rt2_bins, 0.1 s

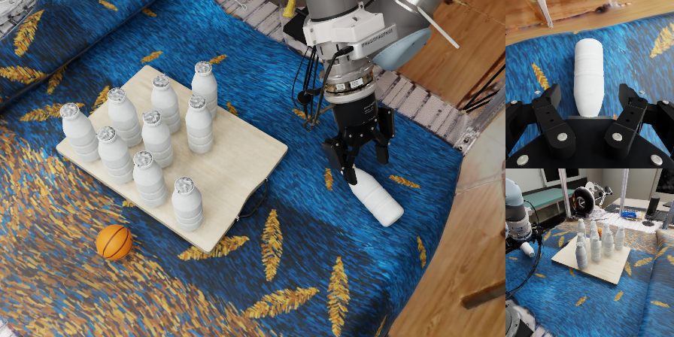R 313 268 75, 17 58 -80, 96 -28 1, 76. Camera 783 312 765, -42 -27 -87, -62 79 6

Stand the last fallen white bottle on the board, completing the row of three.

0 129 131 118 128 128 128 34
